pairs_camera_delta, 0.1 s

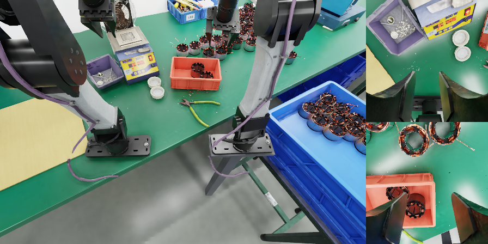R 143 -318 702, 2 20 98, 100 8 -3, 67. L -226 -269 528, -5 8 100, 100 -3 5, 34. Camera 544, 2 -54 -84

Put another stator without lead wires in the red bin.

R: position x=+21 y=-24 z=+19 rotation rx=-1.0 ry=-0.2 rz=-0.4 grip=+4 | L: position x=+0 y=+0 z=+0 grip=+1
